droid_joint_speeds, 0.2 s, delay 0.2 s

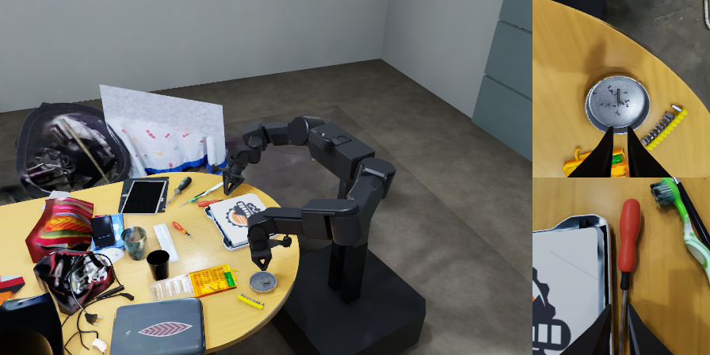R joints -20 62 31 -137 -64 -65 70, 448 -299 48, 49 11 -87, -13 -97 -20, 15. L joints 103 -35 -115 99 -74 -34 77, 561 189 84, -8 12 -99, 44 90 7, 13. Torso joints 140. Base. Camera 1178 1224 1272, -43 -71 -56, -86 52 0

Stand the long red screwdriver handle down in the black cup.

[0.04, 0.00, 0.00, 0.05, 0.00, 0.05, -0.05, 0.84, 0.00, 0.00, 0.00, 0.00, 0.00, 0.00, 0.00, 0.86, 0.000, 0.000, 0.000, 0.00]
